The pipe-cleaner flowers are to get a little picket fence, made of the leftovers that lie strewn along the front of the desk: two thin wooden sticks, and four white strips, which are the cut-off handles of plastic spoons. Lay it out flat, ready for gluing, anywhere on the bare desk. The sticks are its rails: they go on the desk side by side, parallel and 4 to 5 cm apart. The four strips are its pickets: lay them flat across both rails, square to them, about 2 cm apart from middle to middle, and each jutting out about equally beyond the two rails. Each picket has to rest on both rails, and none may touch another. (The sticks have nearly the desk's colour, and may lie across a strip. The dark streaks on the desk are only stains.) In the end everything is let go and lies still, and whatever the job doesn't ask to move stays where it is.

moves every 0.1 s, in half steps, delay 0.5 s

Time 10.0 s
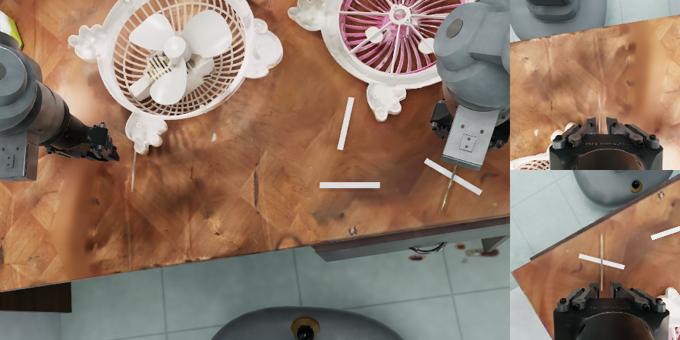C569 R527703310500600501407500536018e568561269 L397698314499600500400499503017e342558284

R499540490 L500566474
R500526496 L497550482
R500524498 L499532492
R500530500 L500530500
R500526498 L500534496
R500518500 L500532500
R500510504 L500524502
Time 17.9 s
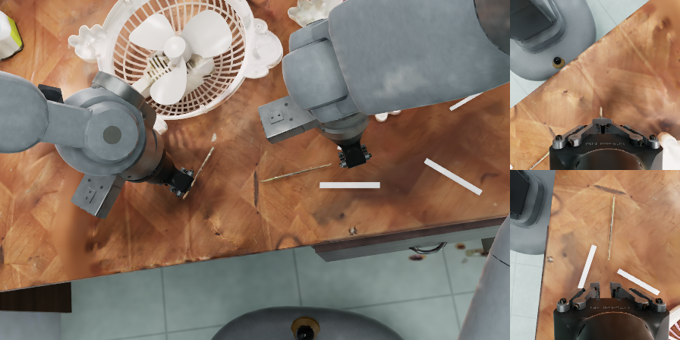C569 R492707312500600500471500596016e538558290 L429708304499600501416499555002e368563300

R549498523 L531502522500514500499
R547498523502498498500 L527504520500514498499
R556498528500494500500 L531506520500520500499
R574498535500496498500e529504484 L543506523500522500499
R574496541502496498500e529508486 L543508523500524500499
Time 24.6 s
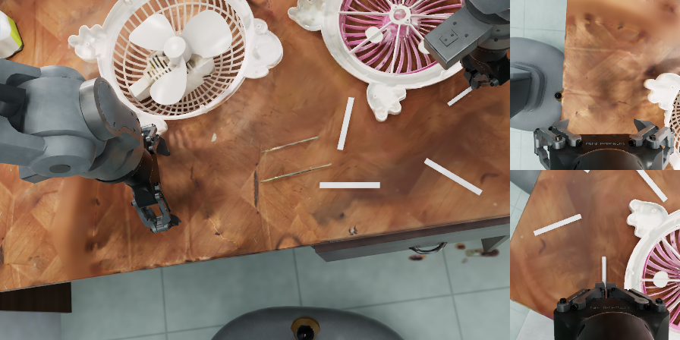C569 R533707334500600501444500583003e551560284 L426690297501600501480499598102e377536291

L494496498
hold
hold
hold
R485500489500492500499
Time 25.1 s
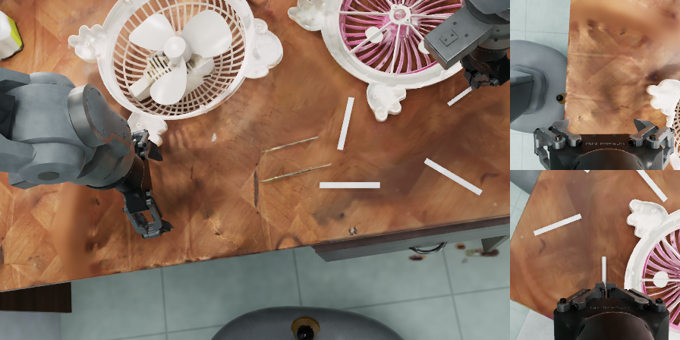C569 R533707334500600501444500583003e550559284 L424690295500600501480500598102e377535290

R471500480500484498499
R450500469500478500498
R440498462500476500498
R437498456498476500498
R433498456498476502498
R433498458500476502498
R435498458500476500498
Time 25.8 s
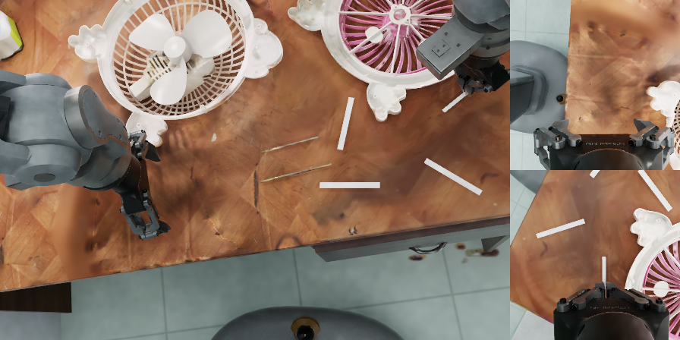C569 R528707331501600501436500577003e549558285 L424689295500600501480499598102e376534289

R454498469500484500498e492496503
R452496471500484502498e494500504
R444498464498482502498
R431500455498476500498
R452500471500484500498
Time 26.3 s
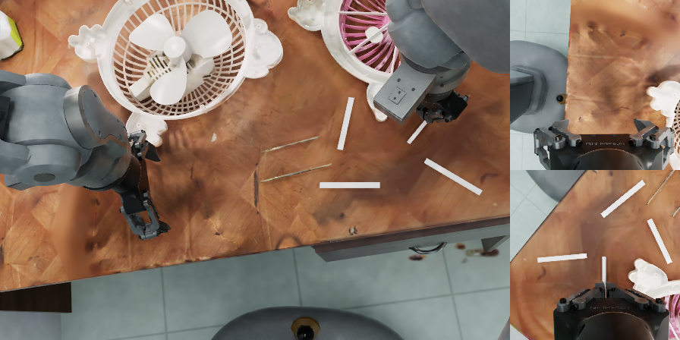C569 R513707321501600501422500562003e543555286 L424689295500600501480499598102e376534289

R449500477498484502498e489510509
R439500484500480500498e485518513
R421502481500476502498
R445502484498484502498
R448500495498484500498
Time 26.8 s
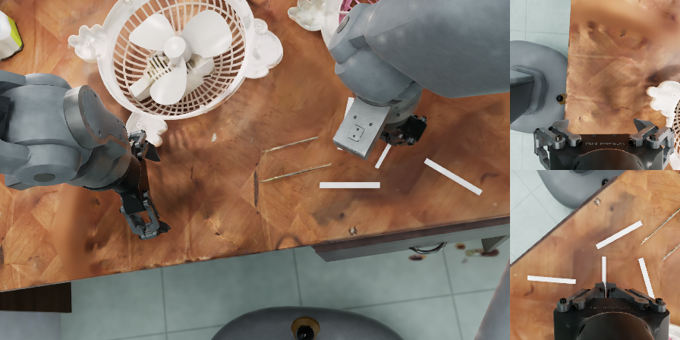C569 R500707313501600501413500550003e538555289 L424689295500600501480499598102e376534289

R438500504500478500498e483530515
R421500511500474500498e485538517
R423504507498476502498
R425504511500472502498
R445504509500478500498e485534513
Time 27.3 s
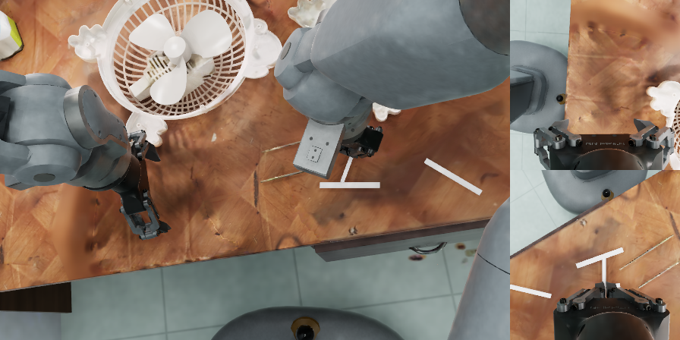C569 R487707311501600501407501536003e532558292 L424689295500600501480499598102e376534289

R456508505500478500498e499544510
R456512499498480502498
R462510498498480502498
R474506498500486500498e506536504
R482508499500486500498e518542501
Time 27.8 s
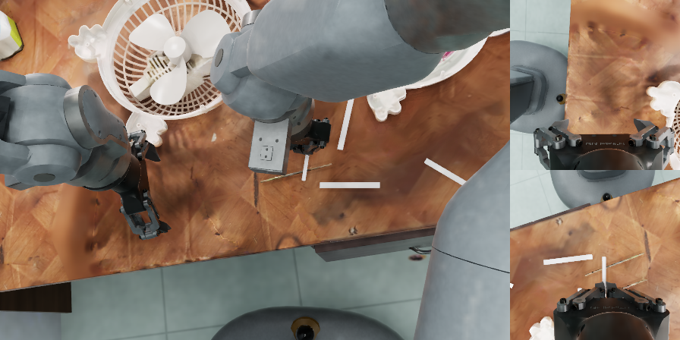C569 R470707314501600502401501512003e526565296 L424689295500600501480499598102e376534289

R478510493498486502498
R482508495500486502498
R486506497500486500498e504524500
R490508495498488500498e510530501
R490506495498494502498
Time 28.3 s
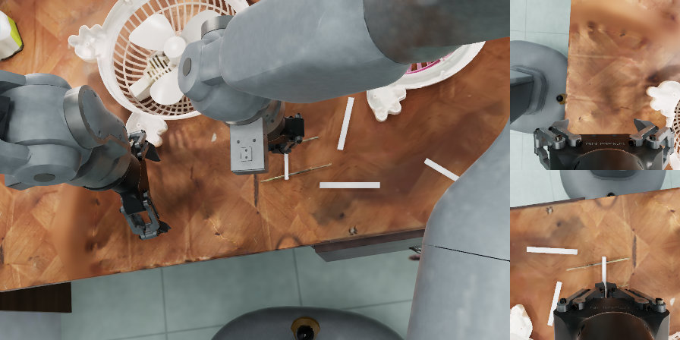C569 R463710314501600501400501496003e525573298 L424689295500600501480499598102e376534289

R492504497500492500498
R490504497500488500498
R490506493498488500498e504518500
R496504496498494500498e508518499
R496502496
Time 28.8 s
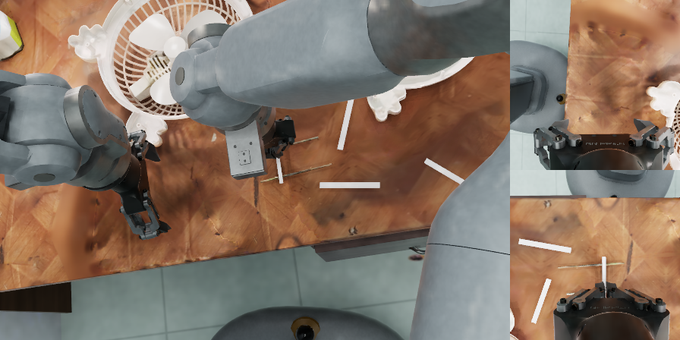C569 R460712314500600501401500486003e526579298 L424689295500600501480499598102e376534289

hold
hold
hold
R498508498
R496516498
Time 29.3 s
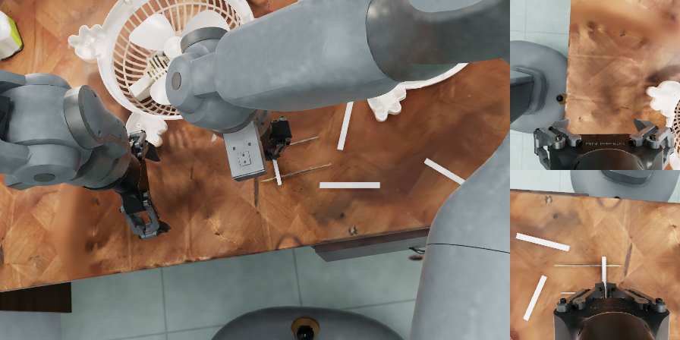C569 R459712313500600501402500480003e526581298 L424689295500600501480499598102e376534289

R496518496
R500514498
R502508500500502500515
R502504500500502500515e508512499
R500502498500500500511e508510499
hold
R500488500
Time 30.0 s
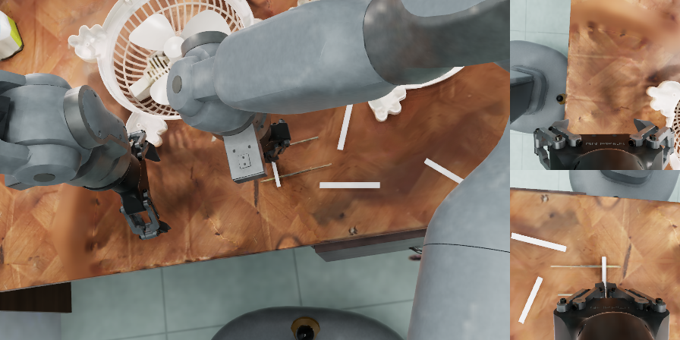C569 R458715313500600501402500479003e525583298 L424689295500600501480499598102e376534289

R500478500
R514468497502492500500
R529464490502484500500
R539472482500472500500
R543480481500462500500
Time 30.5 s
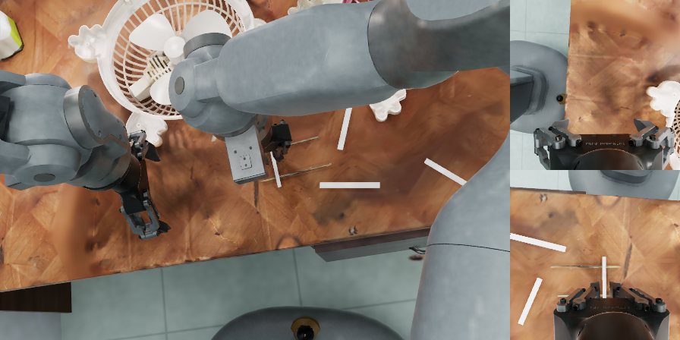C569 R458715313500600500402500480016e527583298 L424689295500600501480499598102e376534289

R545486479498460498500
R545488481498462498500
R541492483500462500500
R539496482500462500500
R535498482498462500500
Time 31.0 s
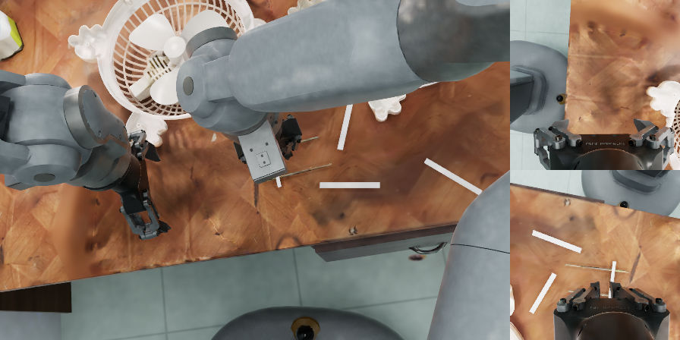C569 R465708311499600501408500461016e533577296 L424689295500600501480499598102e376534289

R533498484500462500500e496456494
R533498486500462500500e484444497
R533496490500460496500
R520498493500478498500
R515498491500478500500e472462502
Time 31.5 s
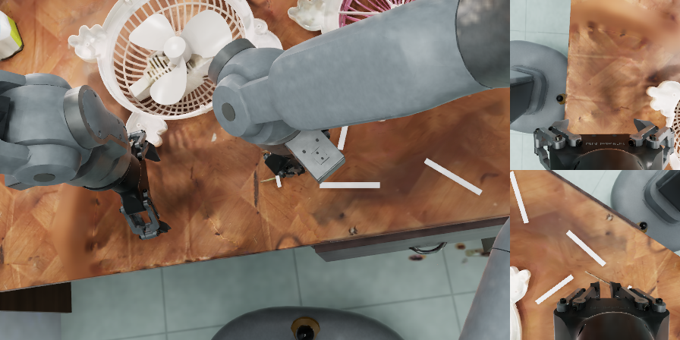C569 R475706307499600501428500431016e539572293 L424689295500600501480499598102e376534289

R516498493500470500500e462452504
R518498497500476496500
R514500497500478498500
R510498495500474500500
R512498495500476500500e474472500
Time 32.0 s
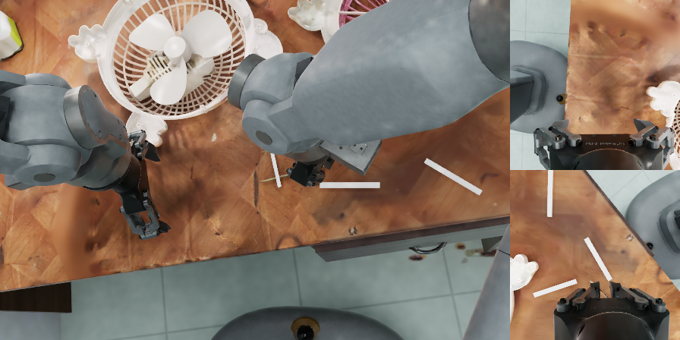C569 R480706305498600500450499413016e538564292 L424689295500600501480499598102e376534289

R510498495500470500500e468470500
R514498497502462498500
R510500497500470498500
R506500494498478498500
R502498500500488500500
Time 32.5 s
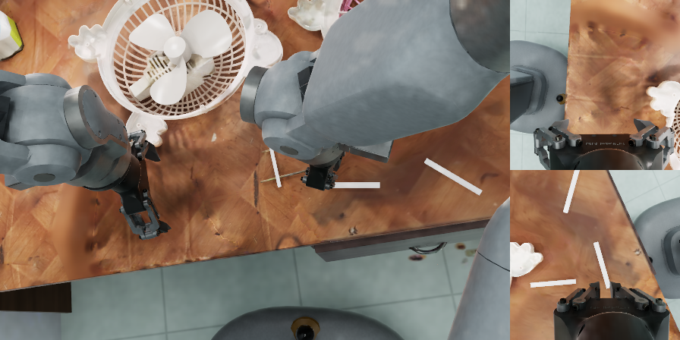C569 R483706304498600500472500404016e533557292 L424689295500600501480499598102e376534289

Re510502499
Re510504499
hold
R498500496
R498500496
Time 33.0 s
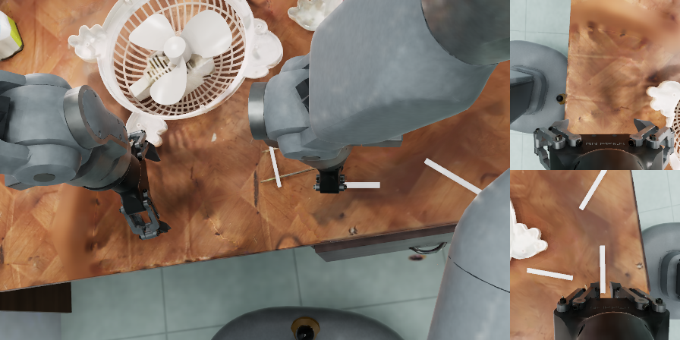C569 R485706303499600500495500400016e528553292 L424689295500600501480499598102e376534289

hold
hold
hold
hold
R510522499
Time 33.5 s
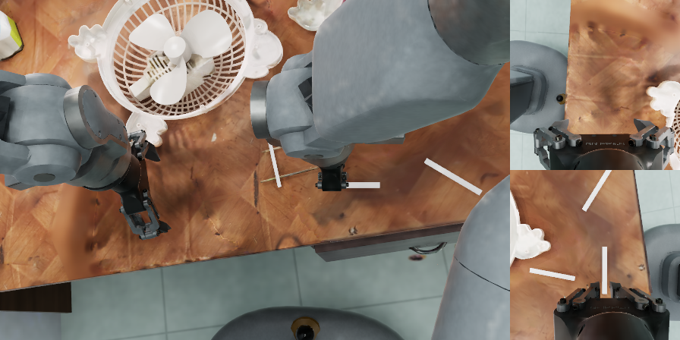C569 R485706304499600500496500400016e529554292 L424689295500600501480499598102e376534289

R518544497
R520548495
R514538499
R508524503e514530505
R506516504e516524501
R500510504
R500508504
